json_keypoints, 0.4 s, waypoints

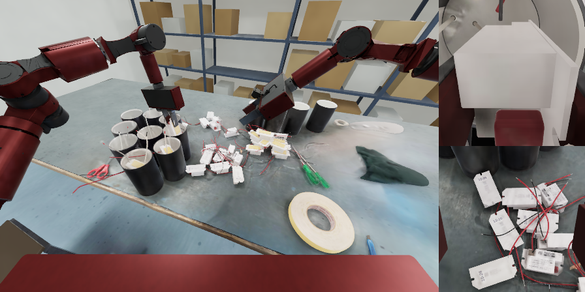R 528 -89 295, 19 67 -72, 96 -27 0, 61. L 626 197 199, -9 -15 -98, -46 -87 18, 27. Base. Head 0 42. Camera 92 1 548, 74 0 -67, 0 -100 1
{"right": {"points": [505.6, -169.4, 380.6, 489.1, -78.1, 294.5, 567.1, -99.8, 294.6]}, "left": {"points": [636.6, 215.9, 317.4, 615.2, 176.9, 203.4, 637.2, 218.1, 195.1]}, "base": [0.0, 0.0, 0.000], "head": [0.000, 0.733]}

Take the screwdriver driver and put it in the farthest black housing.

{"right": {"points": [505.8, -169.1, 380.7, 488.9, -77.7, 294.5, 567.8, -99.7, 294.6]}, "left": {"points": [637.0, 216.0, 277.3, 621.9, 188.9, 160.9, 631.2, 206.3, 157.4]}, "head": [0.000, 0.731]}
